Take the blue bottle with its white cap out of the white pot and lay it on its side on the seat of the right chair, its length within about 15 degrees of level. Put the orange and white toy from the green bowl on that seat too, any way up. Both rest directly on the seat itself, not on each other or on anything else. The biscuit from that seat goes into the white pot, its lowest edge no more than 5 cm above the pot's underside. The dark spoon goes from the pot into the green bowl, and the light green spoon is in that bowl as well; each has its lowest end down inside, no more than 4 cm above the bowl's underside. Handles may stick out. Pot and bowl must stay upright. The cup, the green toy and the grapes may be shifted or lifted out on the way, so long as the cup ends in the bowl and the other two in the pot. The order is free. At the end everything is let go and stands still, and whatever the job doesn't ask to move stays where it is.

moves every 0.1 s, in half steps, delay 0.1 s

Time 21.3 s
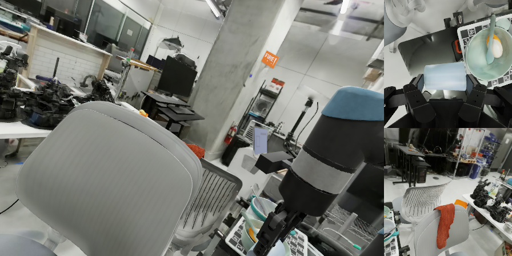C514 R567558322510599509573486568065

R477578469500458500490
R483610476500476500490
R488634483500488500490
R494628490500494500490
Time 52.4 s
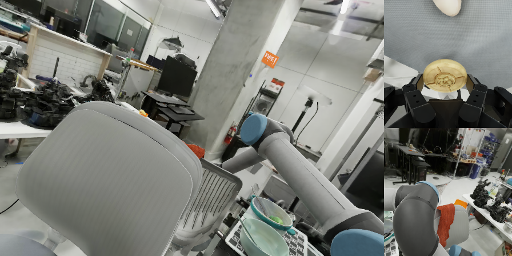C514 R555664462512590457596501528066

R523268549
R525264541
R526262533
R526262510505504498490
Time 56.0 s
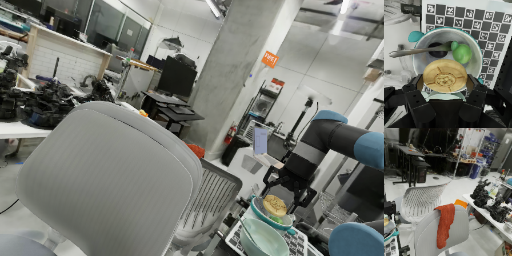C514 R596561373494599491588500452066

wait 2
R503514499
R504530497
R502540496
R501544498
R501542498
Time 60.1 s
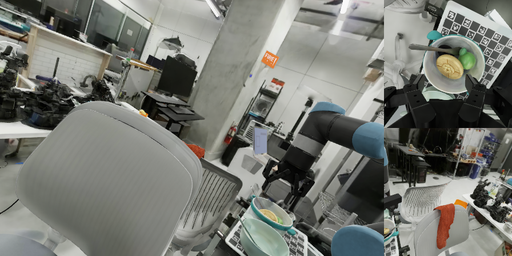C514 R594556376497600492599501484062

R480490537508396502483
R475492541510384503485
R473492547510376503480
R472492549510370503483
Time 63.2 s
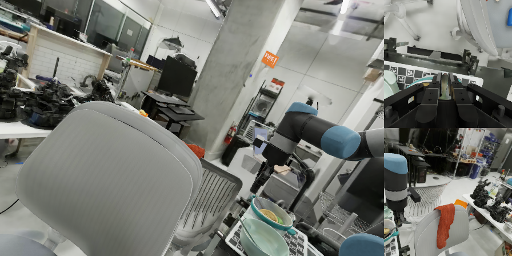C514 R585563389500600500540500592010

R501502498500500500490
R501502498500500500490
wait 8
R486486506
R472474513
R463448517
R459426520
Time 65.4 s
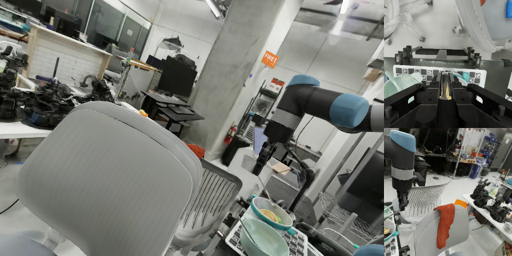C514 R576546383504600495556502583010

R474526389486572482490
R477546409489556486490
R485572439494538490490
R490594462496522494490
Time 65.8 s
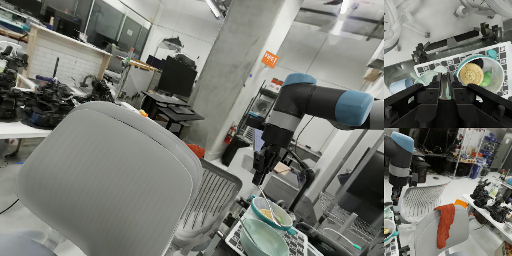C514 R573549370509599487578501562010

R494594479499512497490
R496586489
R498572495
R498560499
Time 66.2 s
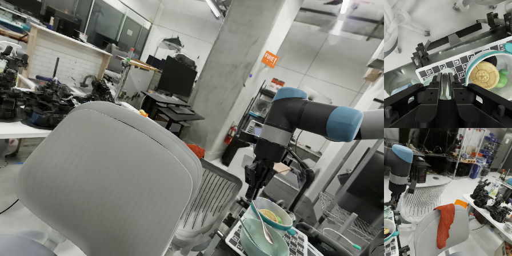C514 R572559366510598486583500556010

R498542499
R498526499
R498514499500500500522
R497508501500500500522
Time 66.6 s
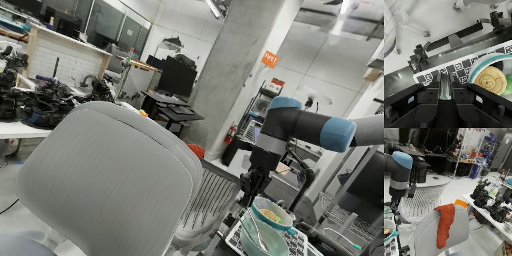C514 R572565366510599486583500556010

R499504502500500500522
R499502502500500500522
R499502502500500500516
hold
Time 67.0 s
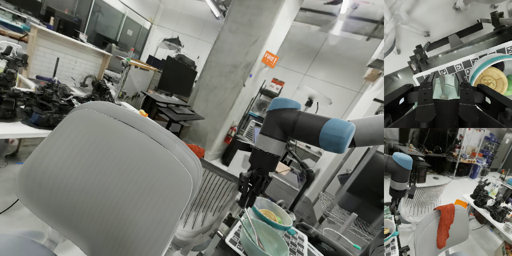C514 R572566366510599486583500556031

hold
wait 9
R500474500
R500452500
R497432483502496501500
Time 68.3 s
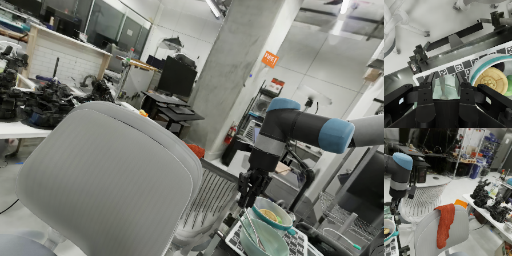C514 R572565366510598486583500556032

R493418468504494500500
R486436424511482501513
R479458388517474502513
R472482347521464502525
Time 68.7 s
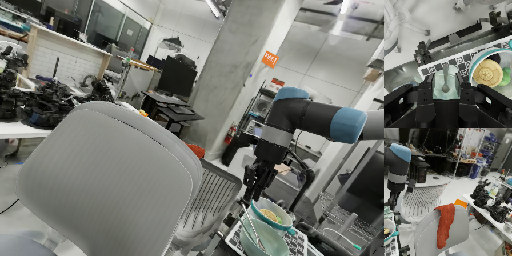C514 R571558362510599488581499559032

R466500317526458501525
R464510298529454501528
R462516288530452501524
R468526309529454501523
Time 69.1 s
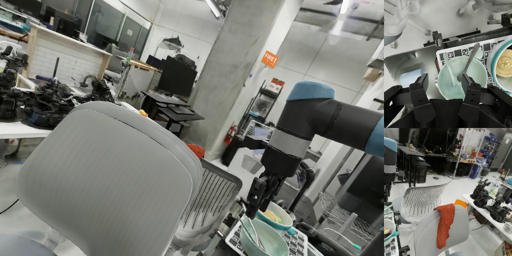C514 R567557342511599499570492571055

R473534331526460501519
R479562374520470501511
R484588410513482502507
R488594443506490501500
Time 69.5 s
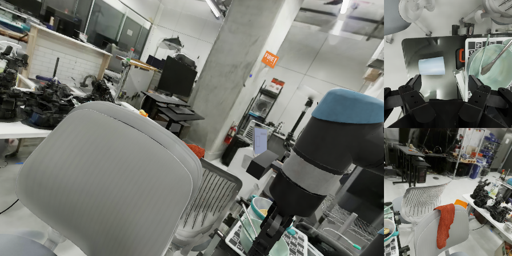C514 R563561322510599512558484580075

R492596465504494502500
R496572480
R501548489
R501526494
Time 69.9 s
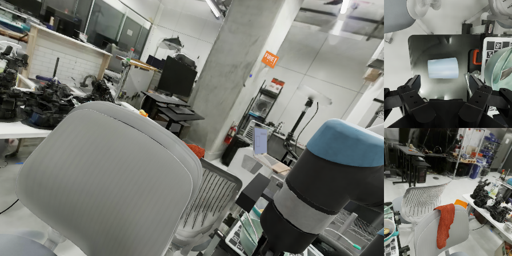C514 R562572317509599514555483582076

R502514496
R504506497
R503504499
hold
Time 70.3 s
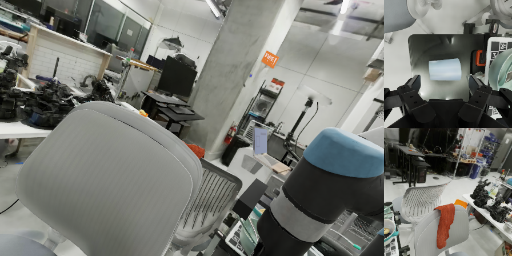C514 R562574316509599514555483582076

hold
R506522501
R513544502501496498500
R513556504
R514564507
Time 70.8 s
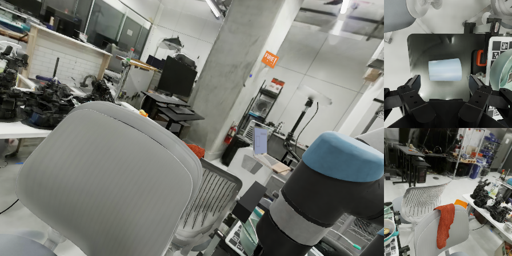C514 R562576316509599514554483582076

R512562508
R510560507
R508544506
R505530504
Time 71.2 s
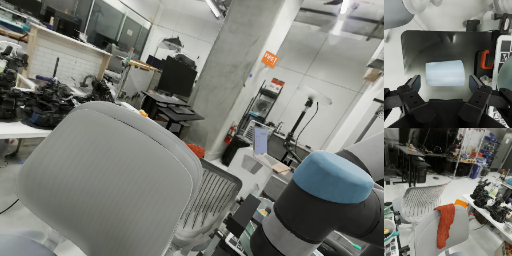C514 R564583317509598515553483583076

R504516502500500500460
R502508501500500500460
R502504501500500500460
hold
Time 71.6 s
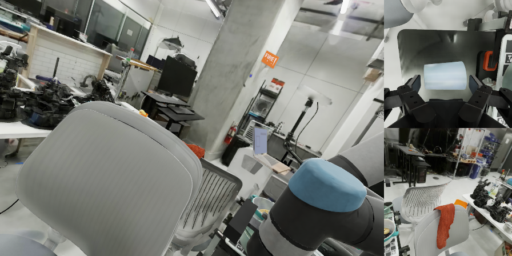C514 R564586317509598515553483583071

R502502501500500500460
R502496501498500499460
R502496501498500499460
R502496501
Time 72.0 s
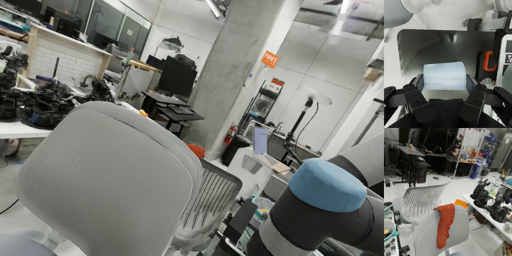C514 R564586317509598515553483583065

R502496501
hold
hold
hold
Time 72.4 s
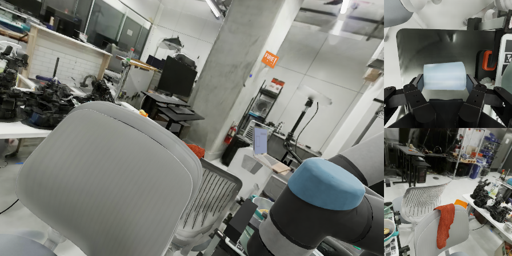C514 R564586318510598514553483583065

hold
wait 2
R499478497
R499458497
R497414496
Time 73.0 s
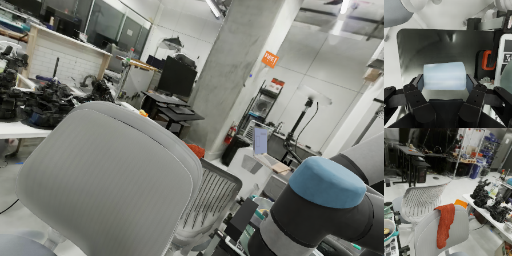C514 R564585318510599514553483583065

R495376496
R500348500
R505332504
R525350527
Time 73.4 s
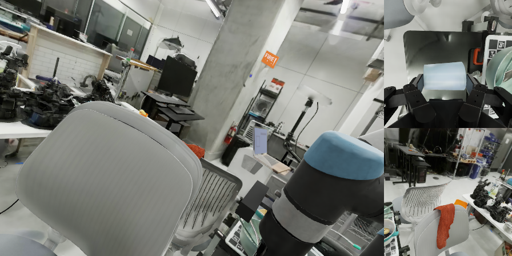C514 R564572317510599514553483583065

R542374547
R571412583
R594446612502502501490
R607472627
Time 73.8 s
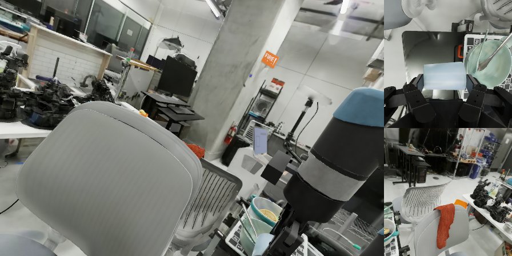C514 R568556323509599514553483583065

R614488633502504501490
R598508614
R582524593
R556542563
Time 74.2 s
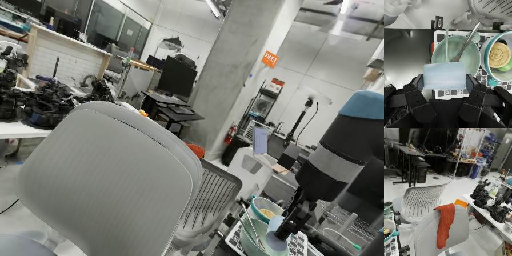C514 R581554338509599514554483582065

R538554541
R522546524
R512532512
R506520505
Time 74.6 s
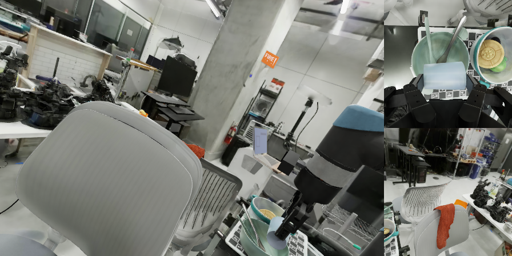C514 R586559344509599514555483582065

R503512504
R502508501
R502504501
R502504501
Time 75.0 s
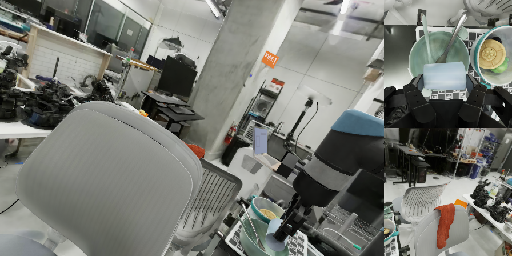C514 R587560344509599515555483582065

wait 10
R497512501
R497524501
R497532501
R499534502
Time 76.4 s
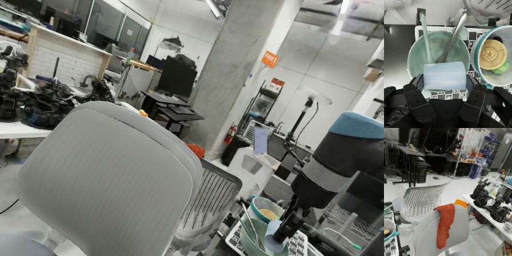C514 R587562344509598515555483582065

R499532502
R500530500
R500522500
R500516500
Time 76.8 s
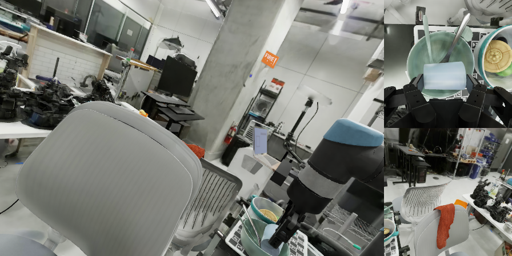C514 R586566345509598515555483582065

R501510498498500499514
R501506498498500499511
R501502498498500499511
R501502498500500500511
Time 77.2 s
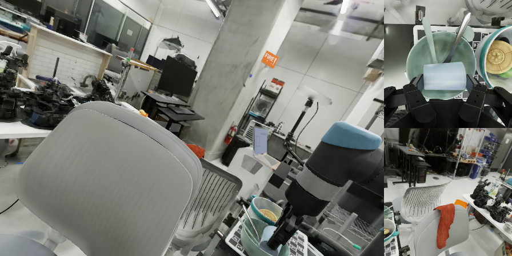C514 R586567345509599515555483582065

R501502498500500500511
hold
hold
hold
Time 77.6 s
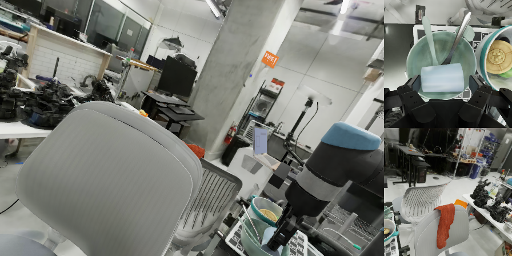C514 R587567345509599514555483582076

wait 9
R500478500
R500458500
R499414502
R499378502
R499352502
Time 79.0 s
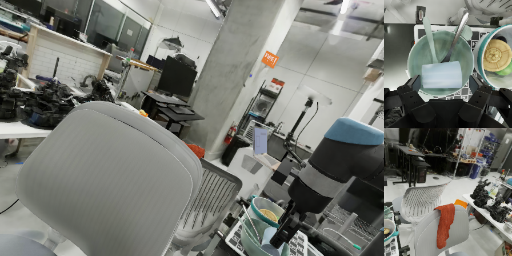C514 R587563344510599514555483582076

R500338500
R500356500
R500378500
R500416500
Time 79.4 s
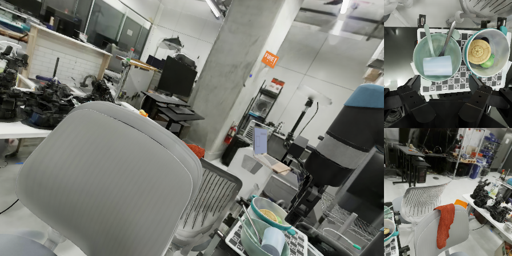C514 R587546345510599514555483582076

R500446500
R500470500
R500484500
R499490502
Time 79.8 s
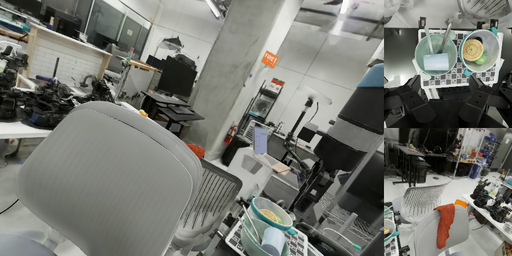C514 R587538345510599514555483582076

R499494502
R499494502
R499496502
R499496502
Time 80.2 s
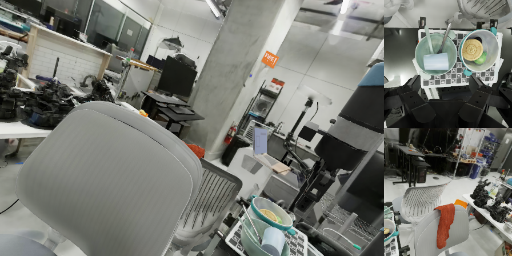C514 R587538345510599514555483582076

R499496502
R497496501
R497496501
R497496501
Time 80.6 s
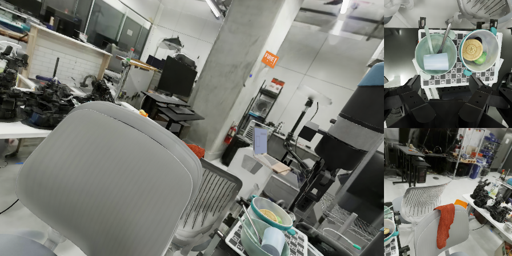C514 R587538345510599514555483582076

hold
hold
hold
hold
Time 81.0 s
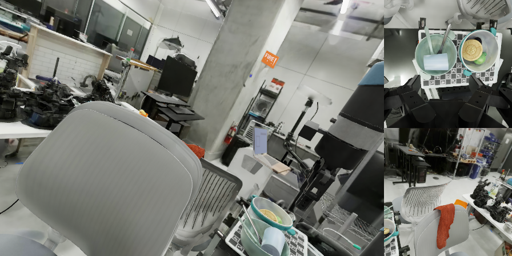C514 R587538345509599514555483582076

hold
hold
hold
hold
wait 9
done
